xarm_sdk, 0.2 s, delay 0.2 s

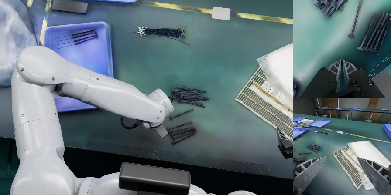R 254 -402 184, 78 29 -55, 35 -94 1, 81. L 226 18 20, -1 0 -100, -73 -68 1, 4. Camera 91 16 1081, 21 3 -98, 13 -99 0
right.set_servo_cartesian([254.0, -401.9, 183.9, 179.3, -56.4, 21.3])
right.set_gripper_position(831)
left.set_servo_cartesian([226.4, 18.2, 20.0, 179.5, 0.3, -47.3])
left.set_gripper_position(42)

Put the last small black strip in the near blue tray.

left.set_servo_cartesian([257.5, 90.6, 54.6, 179.6, -0.2, -49.2])
left.set_gripper_position(0)
